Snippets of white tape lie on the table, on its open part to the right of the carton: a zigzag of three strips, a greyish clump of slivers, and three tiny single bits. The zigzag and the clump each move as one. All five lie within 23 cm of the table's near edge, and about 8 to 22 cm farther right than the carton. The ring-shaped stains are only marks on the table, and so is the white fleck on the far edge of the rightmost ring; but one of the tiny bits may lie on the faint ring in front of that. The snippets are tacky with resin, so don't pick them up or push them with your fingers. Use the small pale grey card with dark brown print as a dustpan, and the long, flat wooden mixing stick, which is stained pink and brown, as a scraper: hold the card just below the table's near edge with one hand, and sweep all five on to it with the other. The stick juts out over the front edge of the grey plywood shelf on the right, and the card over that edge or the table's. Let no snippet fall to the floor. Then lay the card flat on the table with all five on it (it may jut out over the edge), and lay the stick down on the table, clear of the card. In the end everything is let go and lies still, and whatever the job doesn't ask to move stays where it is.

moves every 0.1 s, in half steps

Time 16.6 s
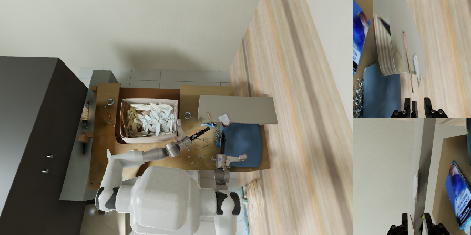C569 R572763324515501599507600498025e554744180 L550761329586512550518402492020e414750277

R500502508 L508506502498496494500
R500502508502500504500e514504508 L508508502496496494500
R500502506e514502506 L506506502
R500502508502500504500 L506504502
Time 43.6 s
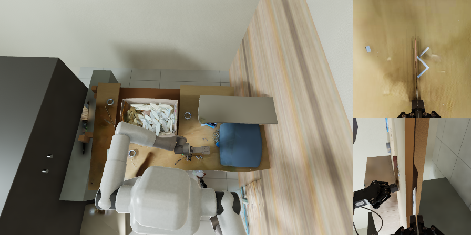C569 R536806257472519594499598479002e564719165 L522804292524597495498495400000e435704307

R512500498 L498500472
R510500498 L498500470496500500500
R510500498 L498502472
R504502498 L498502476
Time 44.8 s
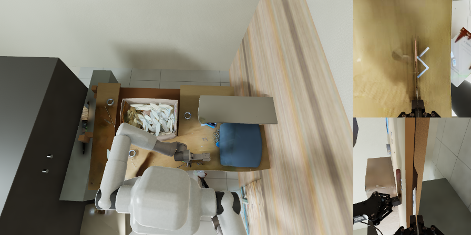C569 R538806257472519594499598479002e565718165 L522804282524597493497494400000e436707307

L500500488
L498500490
L498500486
L498500484
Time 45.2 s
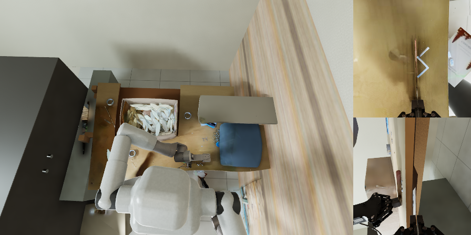C569 R538806257472519594499598479002e565718165 L521804281523597493498494400001e436707307

L500500484
L500502484
L500502484
L500500482
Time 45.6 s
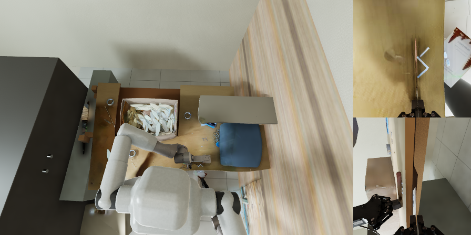C569 R538806257472519594499598479002e565718165 L522804279523597494498494400001e437708306

L498500482
L498500482
L500502484
L500502488
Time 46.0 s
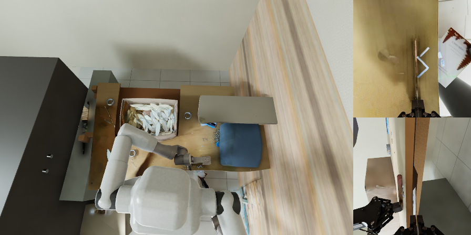C569 R538806257472519594499598479002e565718165 L521804277523597493497494400001e437709306

L500500490
L498500492
L500500494
L500502494
L500502496
L500500496
L500500496
L500500496
L500500496
L500500496
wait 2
L498500496
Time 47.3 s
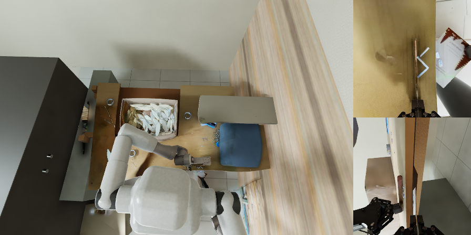C569 R538806257472519594499598479002e565718165 L521804276523597493497493400001e437709306

L498500494500500502500
L500500492
L500500488500500504500
L498502482
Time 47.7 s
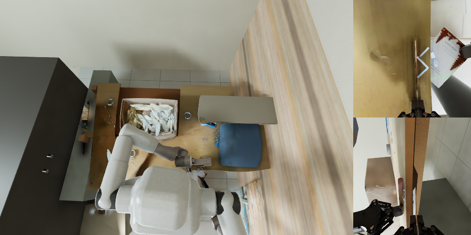C569 R538806257472519594499598479002e565718165 L521804274522597493498493400001e439709306

L500502478
L498500474
L498500472
L498502474500502502500
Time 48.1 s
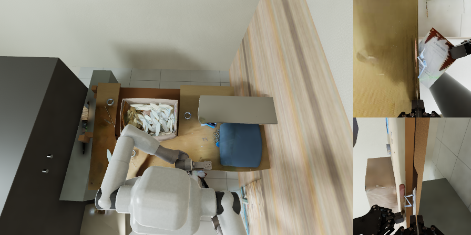C569 R538806257472519594499598479002e565718165 L521804269521598493498493400001e440711305

L498502474e508520492
L498494482e502518494
L500486486498500502500
L504484510
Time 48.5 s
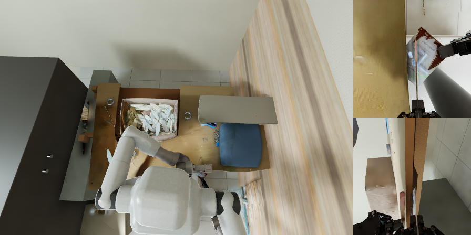C569 R538806257472519594499598479002e565718165 L521803265520598492498492400001e441712305

L506486524
L506486534
L506486536
L504490528
